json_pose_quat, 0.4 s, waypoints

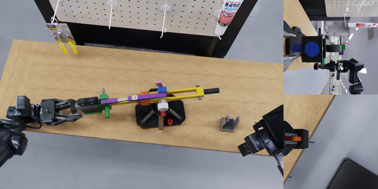R 359 -348 209, 0 0 -100, -51 86 0, 8. L 415 243 231, 18 -98 5, -98 -18 -1, 33. Camera 136 -7 1164, 36 4 -93, 11 -99 0
{"right": {"position": [0.359, -0.348, 0.209], "rotation": [0.000, -0.264, 0.965, -0.001], "gripper": 0.008}, "left": {"position": [0.415, 0.243, 0.231], "rotation": [0.462, 0.527, -0.443, 0.558], "gripper": 0.033}}

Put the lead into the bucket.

{"right": {"position": [0.356, -0.328, 0.207], "rotation": [0.000, -0.413, 0.911, 0.002], "gripper": 0.000}}
